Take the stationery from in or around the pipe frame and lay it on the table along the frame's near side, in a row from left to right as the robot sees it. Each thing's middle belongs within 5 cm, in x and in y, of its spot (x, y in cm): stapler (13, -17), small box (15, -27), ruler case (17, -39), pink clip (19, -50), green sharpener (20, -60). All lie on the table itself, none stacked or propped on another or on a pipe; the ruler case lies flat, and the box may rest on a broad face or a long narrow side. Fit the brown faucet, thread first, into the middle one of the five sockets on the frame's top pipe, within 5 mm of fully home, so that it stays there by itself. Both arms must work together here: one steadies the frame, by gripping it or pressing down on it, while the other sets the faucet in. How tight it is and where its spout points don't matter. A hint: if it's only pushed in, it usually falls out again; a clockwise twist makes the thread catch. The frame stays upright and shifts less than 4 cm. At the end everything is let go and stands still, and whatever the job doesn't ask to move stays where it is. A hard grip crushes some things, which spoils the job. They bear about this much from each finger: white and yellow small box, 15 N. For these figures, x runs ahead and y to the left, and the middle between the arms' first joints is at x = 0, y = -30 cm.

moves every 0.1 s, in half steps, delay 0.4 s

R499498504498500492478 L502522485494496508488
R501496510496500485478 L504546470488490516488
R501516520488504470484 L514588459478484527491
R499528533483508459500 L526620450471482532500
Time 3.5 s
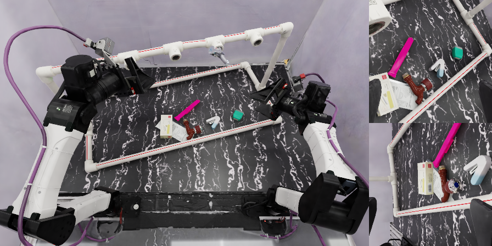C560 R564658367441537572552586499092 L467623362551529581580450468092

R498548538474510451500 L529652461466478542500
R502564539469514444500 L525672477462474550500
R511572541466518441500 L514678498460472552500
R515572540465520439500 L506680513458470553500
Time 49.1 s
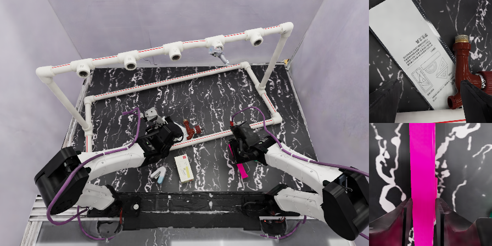C560 R554711329489591539596499528023 L483694355498551586585455529058

hold
hold
R500500500500500500522
R500500500500500500522
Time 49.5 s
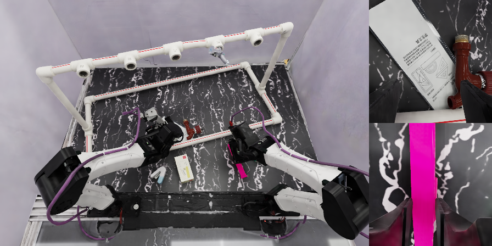C560 R553711329489591540596500528023 L483694355498551586585455529058

R500500500500500500521
hold
hold
hold
R499470502502498501500 L518484520503500495474
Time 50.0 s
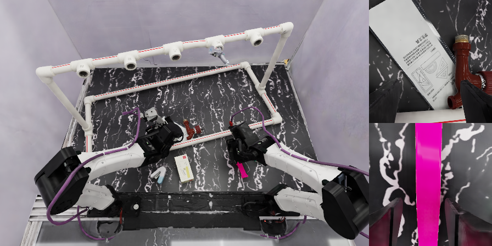C560 R553711329489591540596500528043 L483694355498551586585455529058

R496442507 L538466540506500492474
R490416501502486506500 L559472567506502492481
R484394496498472509500 L573488580505506495500
R487406483498454507500 L569516573501506498500
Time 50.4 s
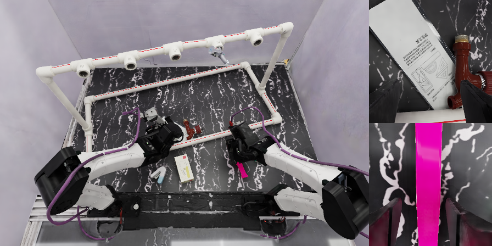C560 R553711329489591540596500527044 L483693355498551586584455529055

R494426471492442502500 L563532558501508498500
R496454464491432498500 L550526532503504497500
R493468465493424496500 L542514516507502494500
R485480469493420498500 L529498507509500494500
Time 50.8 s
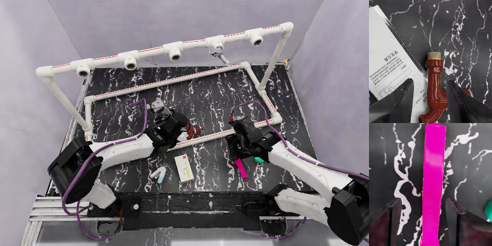C560 R551700331484589542594501533044 L491691365499550587583452528033

R482484472494416500500 L521488503509500494500
R479484475494416502500 L501504496504500499500
R477482475497416503500 L487526489497502503500
R474478474497414505500 L486526487497502505500
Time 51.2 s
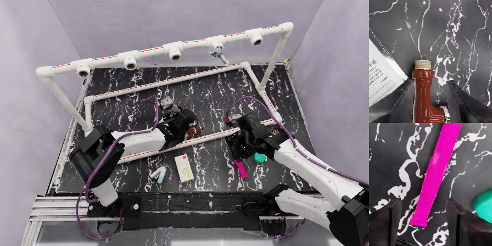C560 R551695327476591534582500558044 L497697370499551586584454528033

R472476472498412507500 L488526485495502505500
R471476470498412509500 L494520487
R470480467496412509500 L497516488
R470480465496414509500 L497516488
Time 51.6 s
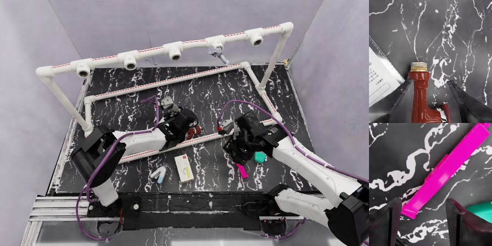C560 R550695324469593521556500583044 L497697371500550586584453528033

R470478467494416510500 L497516488
R476478471494430510500 L497516488
R479478475494444510500 L497516488
R484480477494462510500 L499512490
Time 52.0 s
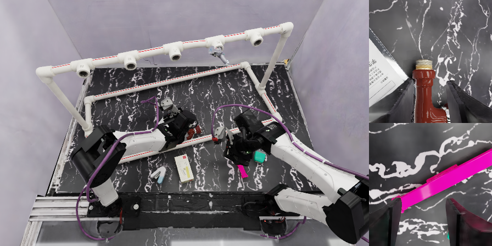C560 R548694322464593509522500598044 L497698370499551586584454528033

R484482479494476510500 L503504495
R494494487495490505500
R502508493498498499500
R502508493
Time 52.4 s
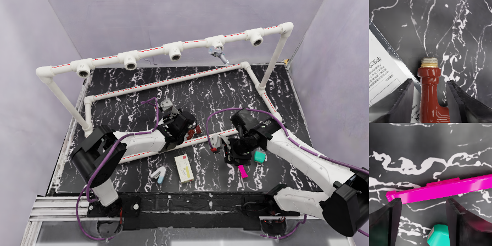C560 R546694320463593497493500600044 L496700369499552585585455528033

R502508493
R501504489
R501502489
R501502487494500502500
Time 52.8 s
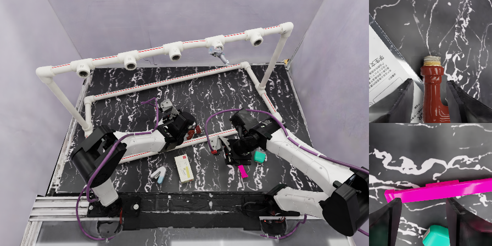C560 R546694320464593497488499599044 L496700369499552585585456528033

R499502488494498502500
R499502488494498502500
R499502488495498503500
R498502486495498503500
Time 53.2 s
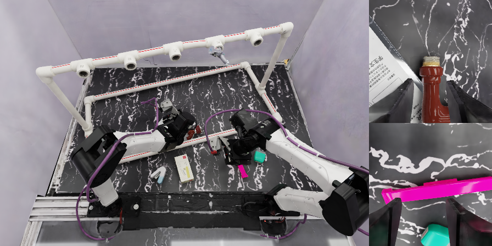C560 R547694320465593497488498599044 L496700369499552585585455528033

R498502486494498502500
R498500486494498502500
R499500488495498503500
R499500488495500503500
R499498488495500503500
R499500488495500503500 L511492501505496497500
R499498488495500503500 L520486505511492493500
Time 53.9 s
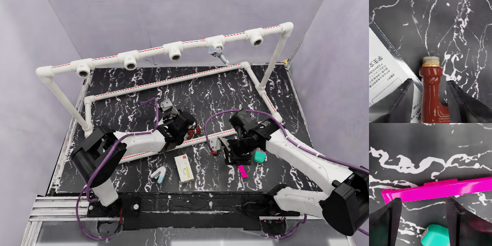C560 R547695320465594497488498599044 L496700369499552585585455528033

R499498488495500503500 L532494510512490493500
R499498488495500503500 L542500516514488490500
R499498488495500503500 L539504521512488491500
R499498488495500503500 L535504524511490489500
R499498488495500503500 L524492520511490489500
R499498488495500503500 L520486520511492489500
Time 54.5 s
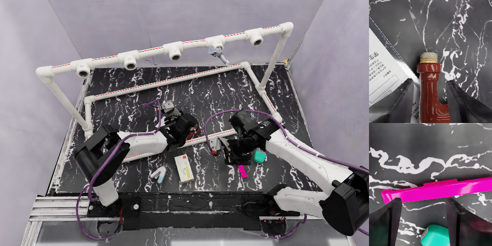C560 R547695320465594498488498599044 L498702369499551586585455528033

R499498488495500503500 L505496509503496495500
R499500490494500502500 L490514503496500501500
R500500492 L488512501
R501500496 L491512498
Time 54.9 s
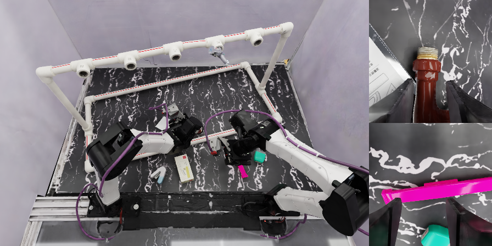C560 R547695320465594497488498599044 L501708370497551586584455529033

L494508500
L492508500
L491508498
L491508498
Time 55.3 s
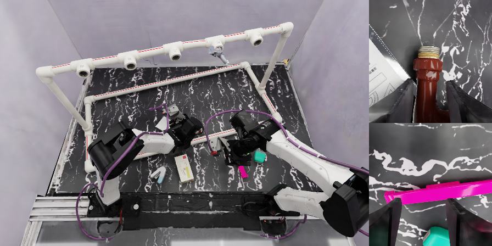C560 R546694319463593497488499599044 L502708370498551586584454529033

L491508498
L491508498
L492508500
L492508500
L491508498
L491508498
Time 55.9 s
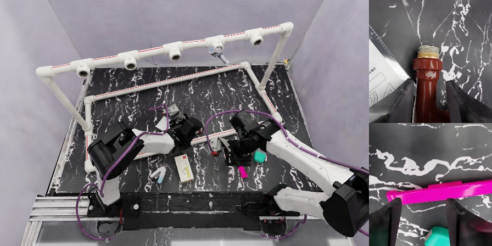C560 R546694319464593496488500599044 L502708370498551586584454528033

L491508498
L491508498
L491508498497500503468
L493508498496500501468
L496504499498500501479
L496504499499500502480
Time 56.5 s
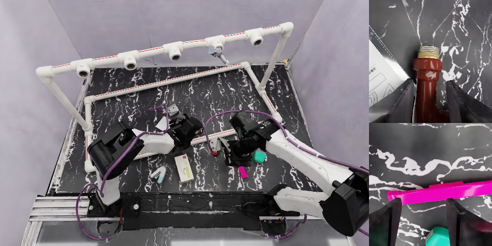C560 R546695319464593495488501599044 L502708370499551586584454528033

L496504499499500502480
L496504499499500502480
L496504499
L496504499
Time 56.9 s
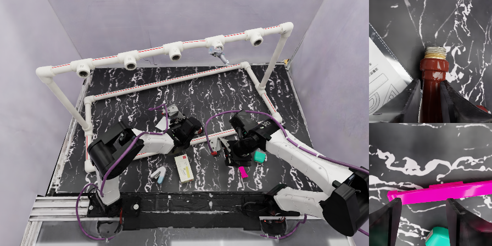C560 R546695319464593495488500599044 L501709370499551586584454528020

L496504499
L496504499
L496504499
L495504497
L495504497
L497504497
L497504497
L495504497
L495504497
L495504497
L495504497
L516430514511500487490
L537358531523500471490
L535334530523500471490
L534316528525498470490
L531332523522498475490
L520368513516498481490
L515410508511498487490
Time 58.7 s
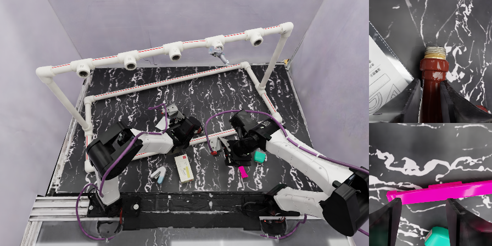C560 R546694319464593495488500599044 L501707370499551586584454528020

L512432507511498489490
L499496496501498502490
L486552485489498513490
L486548487491498513490
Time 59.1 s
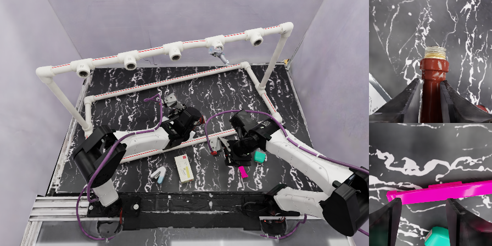C560 R546694319464593495488500599044 L503691372503546589581447525020

L491538490492498510490
L502504499
L513474509506498492490
L516468512510498489490
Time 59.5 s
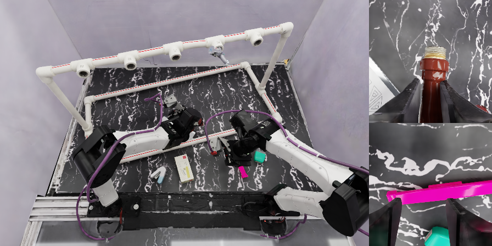C560 R546694319464593495488500599044 L501695370500550586583452528020

L518466512510498489490
L518466512510498489490
L518466512510498489490
L516466512510498489490
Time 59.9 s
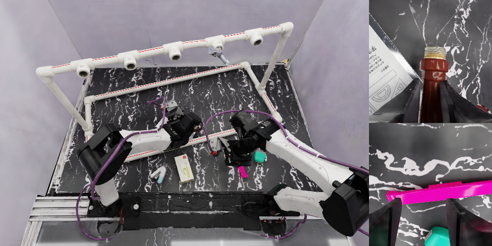C560 R546694319464593495488500599044 L499702368497555583587460530020

L516466512510498489490
L516466512510498489490
L516468512510498489490
L516468512510498489490
L514424507513500486490
L511380503518502481490
L514326498524504473490
L520286497529508468490
L516280491529510468490
L512292482525512470490
L499314473520510476490
L494322471519510478490
L490320472519510478490
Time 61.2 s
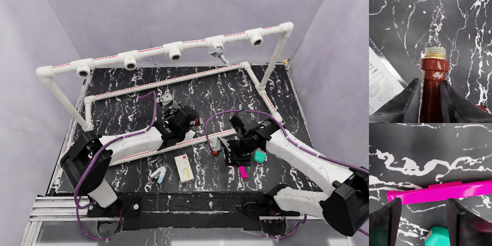C560 R546694319464593495488500599044 L499683368502548588582449525020

L488316470520510476490
R480488524505494505507 L483314469522510475490
R459474548510488508507 L480314470522508475490
R426476578509482510506 L482344488520508480490
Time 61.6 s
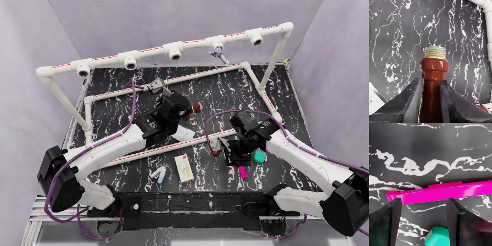C560 R546694319464593495488500599044 L497656366510538592576438517020

R402484597505480511500 L487372506515506486490
R389500596496478507500 L494422533508504492490
R386508586491476505500 L504458553505504495490
R385516581493476506500 L512476553503506497490
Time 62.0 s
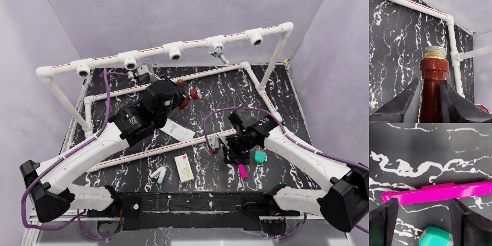C560 R544692322463593496486499599050 L495632363516527595569428508020

R390522575497478505500 L514478544505508495490
R395538557504488501500 L513460524508508492490
R396552544512496497500 L509442512513506488490
R402558514510500497500 L510438506515504486490
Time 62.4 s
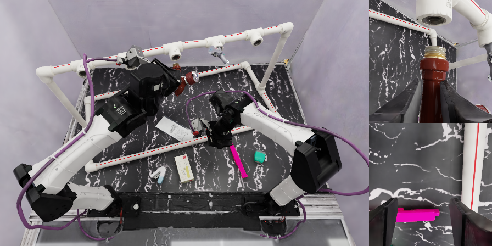C560 R528692339462592491478501598051 L492621368516523596567426506020

R405556503510504499500 L511446501513504488490
R426544501511506501500 L509466502510502489490
R441534505511508501500 L508484500506500492490
R461522510511506501500 L508484500506500492490
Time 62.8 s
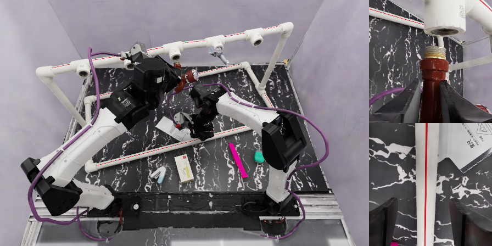C560 R512699348462592487471501596051 L492624372517526595568427507020

R474518511508506500500 L508482500506500492490
R494522502505504497500 L508480500508500492490
R508528492500504494500 L508476500508500492490
R510526491500502494500 L508476500508500492490
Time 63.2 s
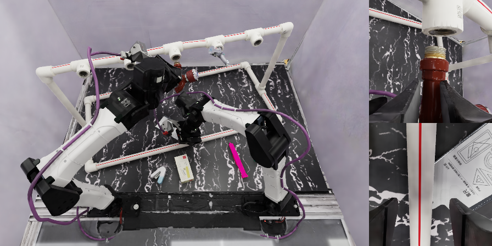C560 R501706346463592488470501596051 L492624372518526595568427507020

R510526489500502492500 L508474500508500490490
R510522489500502494500 L508472500508500490490
R508522492502502493500 L508474500508500490490
R508520492502502493500 L508472500508500490490
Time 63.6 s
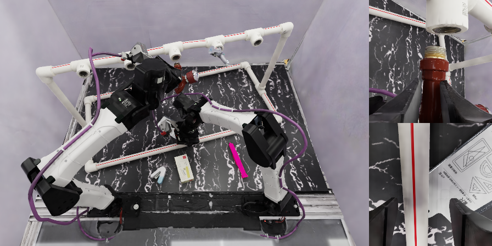C560 R500708346462592489472500596051 L492625372517526595569428507020

R508520492502502493500 L508472500508500490490
R506518492502502493500 L508472500508500490490
R506518492502502493500 L508472500508500490490
R506518492502500493500 L508472500508500490490
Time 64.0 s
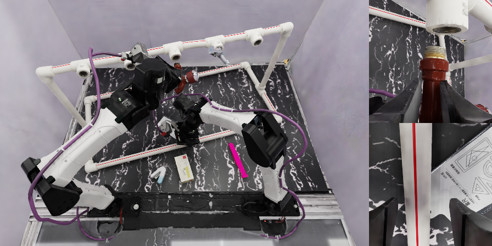C560 R500709346462592488472501596051 L492625372517526595569428507020

R506518492502500493500 L508474500508500492490
R508518492502500493500 L504476501508500492490
R509518494502500493500 L502480501506500492490
R507518494502500493500 L500484500505500495490
R509518494502500493500 L502488499
R507518494502500493500 L501488498
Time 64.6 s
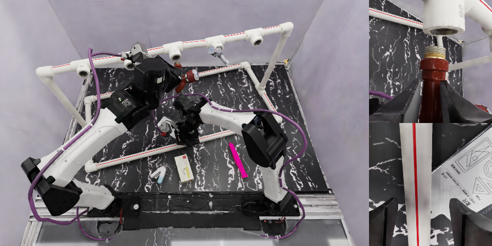C560 R500709346463592488472501596051 L493624372518525595568427507020

R507518494502500493500 L501490498
R507518494502500493500 L501490498
R509518494502500493500 L501490498
R508518492500500494500 L499490498
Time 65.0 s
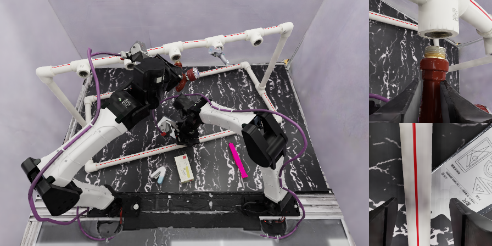C560 R500709346463592488472501596051 L493623373518524595567426506020

R506518492 L499490498
R507516494 L499490498
R507516494 L501492498
R507514494 L501492498
R507514494 L499492498
R507514494 L499492498
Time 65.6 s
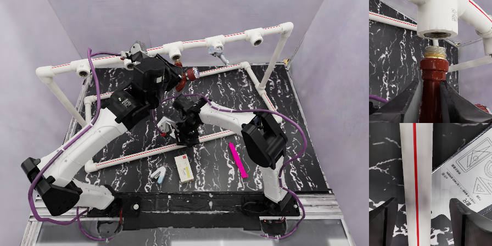C560 R500709346463592489472501596051 L493622373518523596567426505020

R505512495 L499492498
R503510495 L501492498
R503510495 L499492498
R503510495 L499492498
R503510497 L499492498
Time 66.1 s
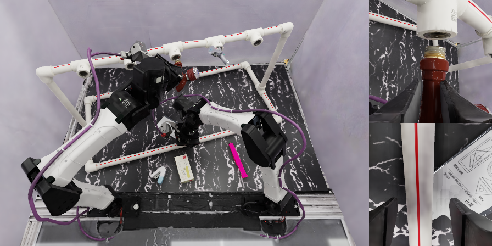C560 R501710346464593488472501596051 L493622373518523596567426505020

R503510497 L501492498
R503510497 L501492498
R503510497 L499492498
R503510497 L499492498
R503508497 L499492498
R503506497 L499492498
L499492498
L499492498
L499492498
L499492498
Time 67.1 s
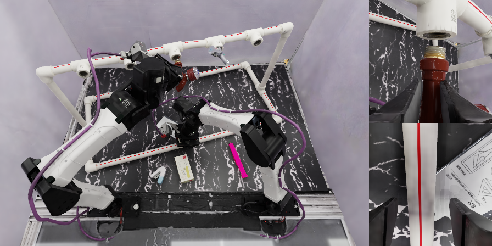C560 R501711345465593488472502596051 L493622373518523596567426505020

R500496500502500501460 L499492498
R498494501501500502460 L498492501
R499492502501500502460 L497490503
R497490505502500501475 L495490505
R497490505502500501475 L498488507
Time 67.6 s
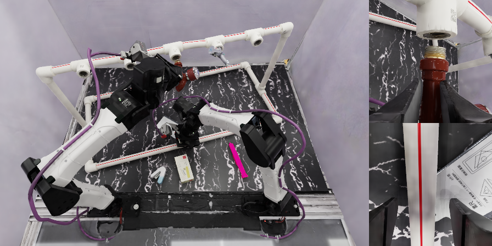C560 R501711345465593488472502596046 L493622373518523596567426505020

R497490505502500501475 L498488507
R497490505 L498488507
R497490505 L498488507
R497490505 L499488504
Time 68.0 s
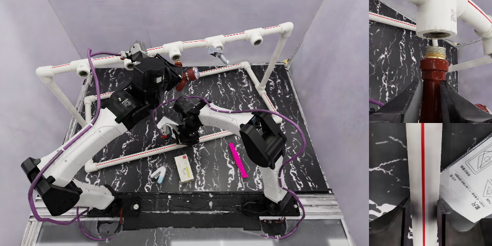C560 R501711345466593488473502596025 L493622373518523596567426505020

R497490505 L499488504
R497490505 L501488504
R497492505 L501488504
R497492505 L501488504
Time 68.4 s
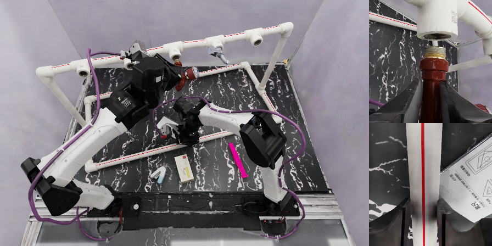C560 R501711345466593488473502596025 L493622373518523596567426505020

R497492505 L501488504
R497492505 L501490504
R497492505 L501492504
R497492505
R497492505
R497492505
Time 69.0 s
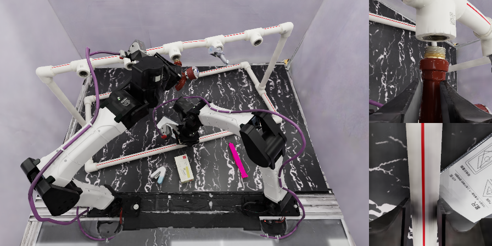C560 R501711345466593488473502596025 L493621373519523596566425505020

R497492505
R497492505
R497492505
R497494505
R497494503
R497494503
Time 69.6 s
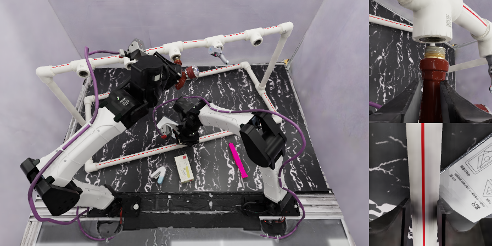C560 R501711345466593488473502596025 L492621373519522596566425504020

R497494505
R497494503
R497494503
R497494505 L498500501
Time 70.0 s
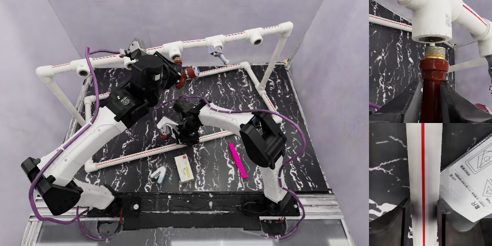C560 R501711345466593488472502596025 L493621374519522596566425504020

R497494505 L497500503
R497494503 L495500503
R497494503 L497500503
R497494505 L499500502
R497494503
R497494505
R497494503
R497494505
R497494505
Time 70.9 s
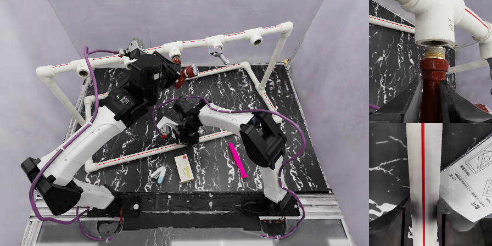C560 R501711345466593488472502596025 L492621374519522596566425505020

R497494505
R497494503
R497494503
R497494505
R497494503
R497494503
R497494503
R497494503
R497494503 L499500502
R497494503
R497494503 L498500507
R497494503 L498498509
R497494503 L498496509
R497494503 L498494509
R497494503 L498494507
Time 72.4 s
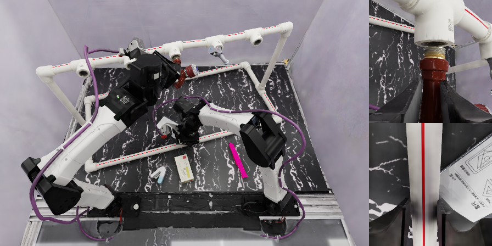C560 R501711345466593488472502596025 L492621375519522596566425505020

R497496503 L498494507
R497496503 L498496509
R497496503 L498496509
R497496503 L498496509
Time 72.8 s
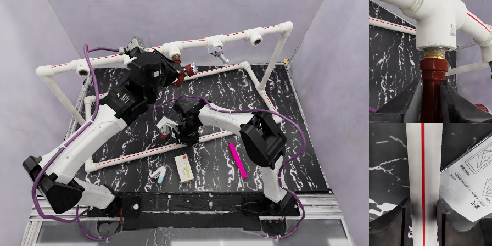C560 R501711345466593488472502596025 L491621376518523596566425505020

R497496503 L500498506
R497498503 L501496504497498513490
R497498503 L502496501493494527490
R497498503 L502496501491492536490
